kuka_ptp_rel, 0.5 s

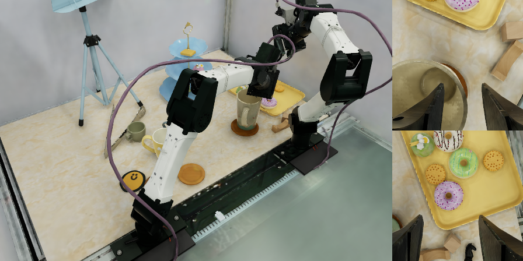R joints -31 54 66 -57 -12 -12, 228 -406 244, 68 -18 -71, -25 -97 0, 52. L joints -77 125 113 -29 -12 -12, 164 -260 155, 37 -68 -63, -87 -50 3, 35. Camera -439 467 797, 61 -44 -66, -59 -81 0

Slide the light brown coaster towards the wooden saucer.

L: PTP_REL {A1 1.56, A2 0.11, A3 10.31, A4 -12.22, A5 0.65, A6 0.21}
L: GRIP(36.2)
